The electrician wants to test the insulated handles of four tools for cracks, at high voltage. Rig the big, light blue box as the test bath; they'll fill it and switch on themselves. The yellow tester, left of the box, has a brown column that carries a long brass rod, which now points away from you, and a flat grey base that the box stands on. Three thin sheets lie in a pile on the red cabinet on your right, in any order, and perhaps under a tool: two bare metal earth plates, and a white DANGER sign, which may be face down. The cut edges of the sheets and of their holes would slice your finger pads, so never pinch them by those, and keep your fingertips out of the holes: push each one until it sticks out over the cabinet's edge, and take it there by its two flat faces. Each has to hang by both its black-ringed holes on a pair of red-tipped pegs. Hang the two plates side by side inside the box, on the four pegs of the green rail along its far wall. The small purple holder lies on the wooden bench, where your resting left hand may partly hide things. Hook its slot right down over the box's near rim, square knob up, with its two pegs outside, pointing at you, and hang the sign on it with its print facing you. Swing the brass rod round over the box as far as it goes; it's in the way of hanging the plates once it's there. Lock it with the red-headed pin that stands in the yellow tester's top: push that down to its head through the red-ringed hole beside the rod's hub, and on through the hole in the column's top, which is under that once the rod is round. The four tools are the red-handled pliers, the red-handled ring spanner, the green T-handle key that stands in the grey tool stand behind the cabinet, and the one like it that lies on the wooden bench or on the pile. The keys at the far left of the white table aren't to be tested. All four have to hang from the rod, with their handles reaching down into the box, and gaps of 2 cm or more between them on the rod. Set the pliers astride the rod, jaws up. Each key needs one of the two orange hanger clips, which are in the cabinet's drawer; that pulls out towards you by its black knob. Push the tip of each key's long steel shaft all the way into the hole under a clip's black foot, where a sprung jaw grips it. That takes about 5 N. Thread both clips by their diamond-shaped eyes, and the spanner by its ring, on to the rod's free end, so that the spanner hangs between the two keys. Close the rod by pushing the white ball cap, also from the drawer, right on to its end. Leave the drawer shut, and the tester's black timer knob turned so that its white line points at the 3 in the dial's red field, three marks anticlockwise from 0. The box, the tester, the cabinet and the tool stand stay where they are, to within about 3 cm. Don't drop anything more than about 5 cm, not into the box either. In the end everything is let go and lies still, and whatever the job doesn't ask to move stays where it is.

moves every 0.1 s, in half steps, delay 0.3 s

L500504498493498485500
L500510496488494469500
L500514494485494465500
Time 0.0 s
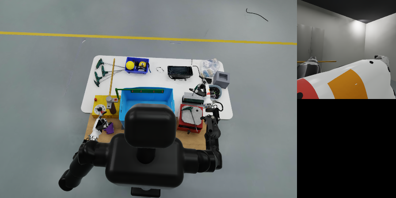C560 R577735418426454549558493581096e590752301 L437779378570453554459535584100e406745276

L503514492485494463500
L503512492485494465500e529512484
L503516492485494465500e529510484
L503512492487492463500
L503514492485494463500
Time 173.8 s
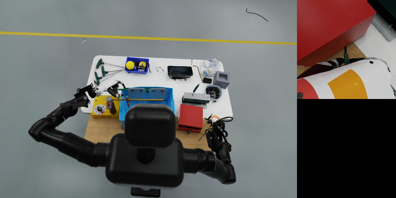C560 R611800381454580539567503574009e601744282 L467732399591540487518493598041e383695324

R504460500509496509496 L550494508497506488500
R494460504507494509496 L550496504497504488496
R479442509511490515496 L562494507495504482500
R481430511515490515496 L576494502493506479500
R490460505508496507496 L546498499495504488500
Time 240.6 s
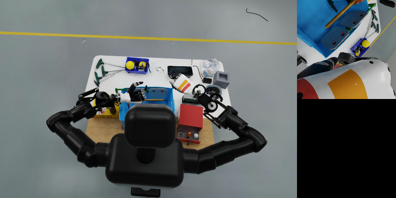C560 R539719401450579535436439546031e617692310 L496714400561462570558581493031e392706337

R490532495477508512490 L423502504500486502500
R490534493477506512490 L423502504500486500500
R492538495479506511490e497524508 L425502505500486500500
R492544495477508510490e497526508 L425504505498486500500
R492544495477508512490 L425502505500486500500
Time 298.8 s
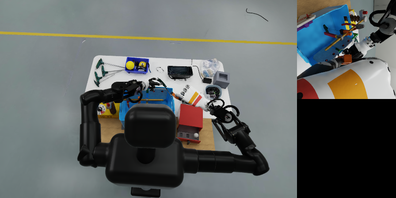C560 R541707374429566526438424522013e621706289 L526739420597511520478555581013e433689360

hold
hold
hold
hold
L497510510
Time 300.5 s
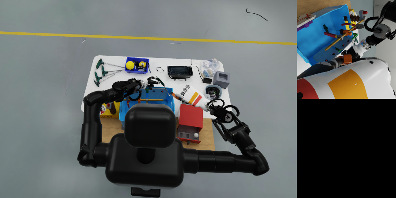C560 R541707374429566526438424522013e621706289 L524745427597511520477554581013e436694361

L500510504
L502508500
L502506500
L500504500
hold
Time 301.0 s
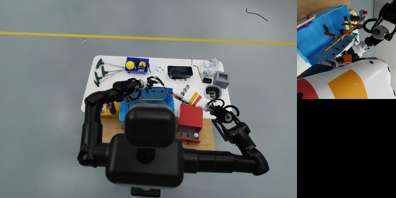C560 R541707374429566526438424522013e621706289 L523747429597511520477554581013e437695361

hold
hold
hold
hold
hold
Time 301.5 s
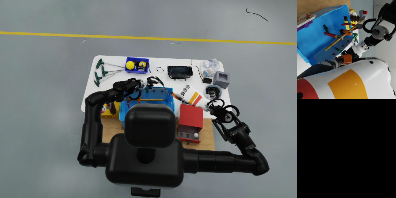C560 R541707374429566526438424522013e621706289 L523747429597511520477554581013e437695361

L503494488
L506488478
L506480474
L504476476
L501482482
L501490488
L501494488
L503494488
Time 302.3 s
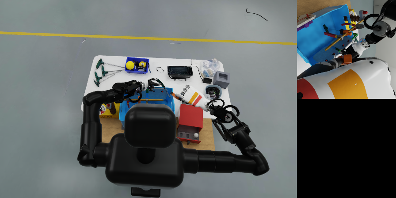C560 R541707374429566526438424522013e621706289 L525745424597512520477554581013e435693361

L502492494
L502490496
L502488496
L502486494
L500486494
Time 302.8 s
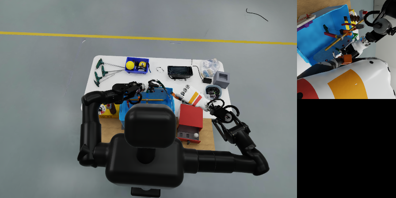C560 R541707374429566526438424522013e621706289 L525745421597512520477554581013e433692361

L500490496
L500494500
L500496500
L500496500
L500496500
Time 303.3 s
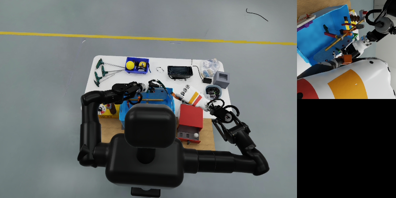C560 R541707374429566526438424522013e621706289 L525743420597512520477554581013e433691360

L500496500
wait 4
L500494496500498502492
L500486494
L503482492
L501484492
L501488492
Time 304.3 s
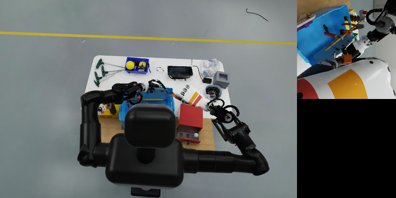C560 R541707374429566526438424522013e621706289 L525742419597512521476554581013e433690360

L502492494
L502494494
L503494492
L503492492e504482498
L502494494e504480498
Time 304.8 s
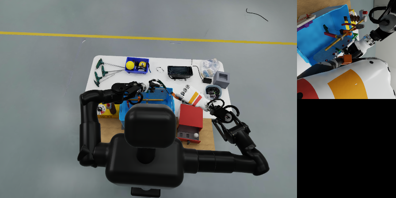C560 R541707374429566526438424522013e621706289 L526739417597512521476554581013e432688360

L502492498
hold
hold
hold
L500500496502500502492
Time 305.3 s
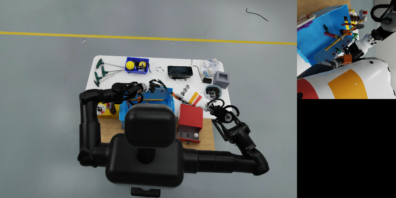C560 R541707374429566526438424522013e621706289 L526737416597512521476554581013e433685360

L501498492504498502492
L500498494
hold
hold
hold
L497508512
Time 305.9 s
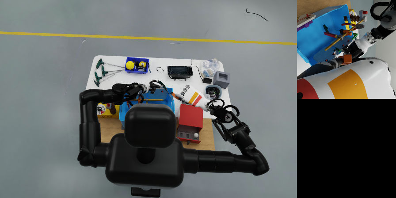C560 R541707374429566526438424522013e621706289 L526737415597513522475552581013e433685360

L494518522
L492526525
L494526522
L494524522
L495522518
L495518514
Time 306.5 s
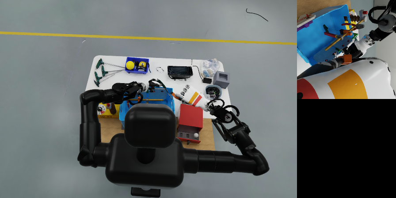C560 R541707374429566526438424522013e621706289 L525740419597513522475552582013e433687360

L498512506
L500510506
L499512508
L497514508
L497512508
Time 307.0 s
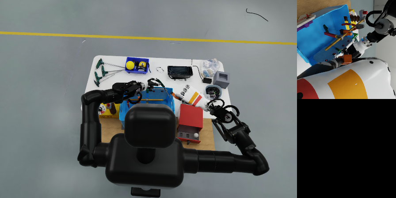C560 R541707374429566526438424522013e621706289 L524743423597513522475552581013e434690360

L499512508
L500510506
L500508500
L500504498
L500504498
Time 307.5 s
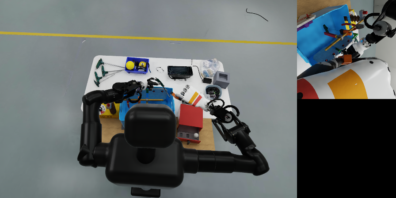C560 R541707374429566526438424522013e621706289 L523745425597513522475552581013e435691361

L500504498
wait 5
R506500500510502497492 L515490511500502496492
R510500499519504491492 L528478522501502490492
R506502496510502495492 L521482516501502492492
R506504496508502495492 L519486511500502494492
R508502499511504493492 L523482516500500494492
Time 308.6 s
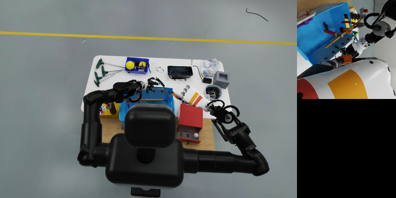C560 R542707374431566530437425519013e621706288 L525745427597511521476552582013e436692361

R506502498510504495492 L523482516500500494492
R504502498506502496492 L516490507
R504500498504500498492 L512490507500500496492
R504500498506500498492 L514488507
R504502498506502496492 L511488509500502496492
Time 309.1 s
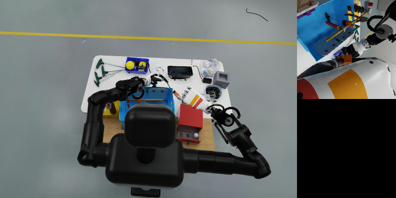C560 R543707374435566538433427513013e621705285 L530741430598506520480553583013e441693361

L512490507
R502500498504502498492e496522494 L510490507500500496492
R502500498506502498492e496524494 L512490505
R502500498506500498492 L510492507498500496492
L508494505
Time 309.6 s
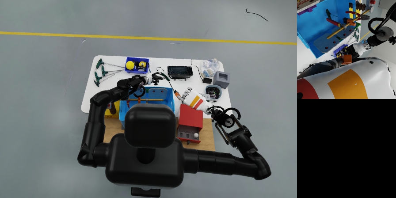C560 R544707374437566542431428511013e620705284 L532739432598503520482553583013e444694361

L504496502
hold
hold
hold
hold
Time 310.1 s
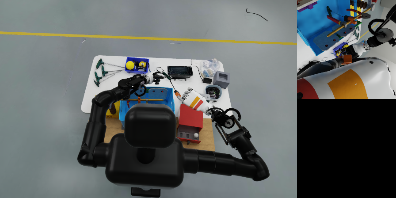C560 R544707373438565544430429509013e620708284 L534738433598502519483553583013e445695361

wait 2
R498508506
R497516510498500500492
R497508508
R497506508
R497508510
R499510510
R499506508498502500492
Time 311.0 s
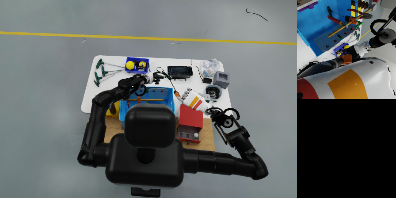C560 R544710375438566543430429509013e620709285 L534738433598501520483554583013e445695361

R499500508
R497498508
R499498510
R499498512
R500498506
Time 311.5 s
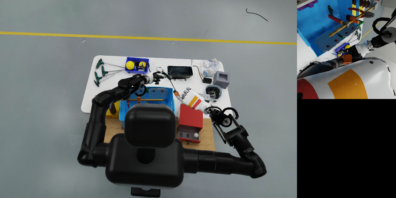C560 R544711377439566543430429510013e620711287 L534738433598501520483554583013e445695361

hold
hold
hold
hold
R498502506
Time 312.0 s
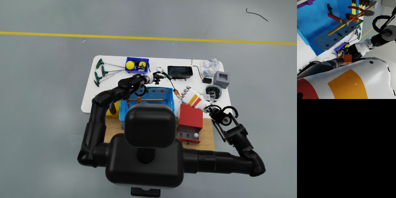C560 R544711378439566543430429510013e620712288 L534738433598501520483554583013e445695361

R497502512
R497500510
R497500510
R499504512
R499504508
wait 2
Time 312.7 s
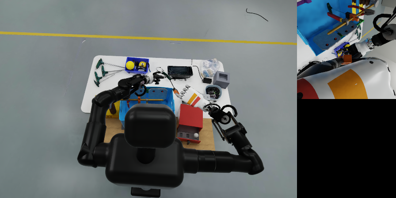C560 R543712381439566543430429510013e619713291 L534738433598501520483554583013e445695361

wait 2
R500502506
R499504510
R499504510
R499504510500502500492
R499502508
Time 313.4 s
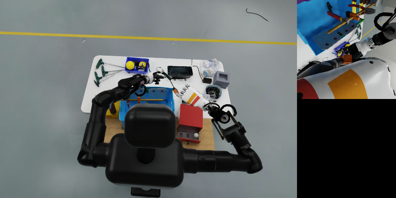C560 R543712382439566543430429510013e619714292 L534738433598501520483554583013e445695361

R500502504
hold
hold
hold
hold
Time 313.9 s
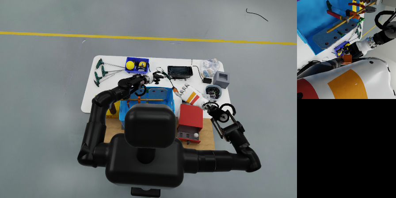C560 R543713383439566544430429511013e619716294 L533737434598501520482554583013e445695361

R502504506
R501506510
R501506512
R501506510
R501504508e502490506
R499504508e504488506
R501504508
R501506508
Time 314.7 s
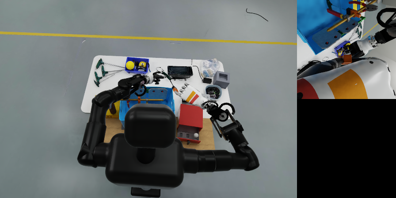C560 R543714386439566544431429511013e618717295 L534738433598501520483554583013e445695361

R501506508 L502500496
R503506508 L504500494
R504506506 L507500492
R504506504 L509500493
R506506504 L509500491
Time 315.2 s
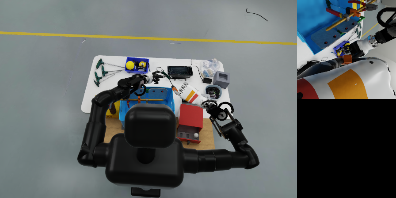C560 R542715387439566544431429510013e618716297 L532737435598502521481553583013e445695361

R506506504 L509500491
R506506504 L509500491
R504506504 L509500491
R504506504 L509500491
R506506504 L509500491
R506506504 L509500491
R506506504 L509500491
R506506504 L509500491
R504506504 L509500491
R504506504 L509500491
R506508506 L509500491
R505508510 L509500491
R505508508 L511500491
R506508506 L513500489
R506508506 L513500487
R506508506 L513500487
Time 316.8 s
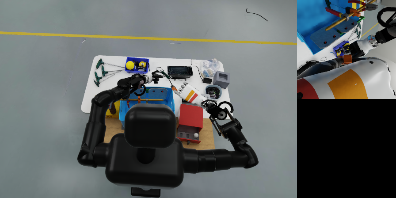C560 R542715387438566544431429509013e618717298 L532737435598502522480553582013e445695361

R506506506 L513500487
R506506504 L513500487
R506508504 L513500487
R508506505 L513500487
R508506505 L513500487
R506506504 L513500487
R506506504 L513500487
R506506504 L513500487
R506506504 L513500487
R504504502 L504500494500506498519
R500500500 L494500502500506498519
L494500500500502498518
L494500502500498500513
L480500501500498500507
Re504484498 L468500502
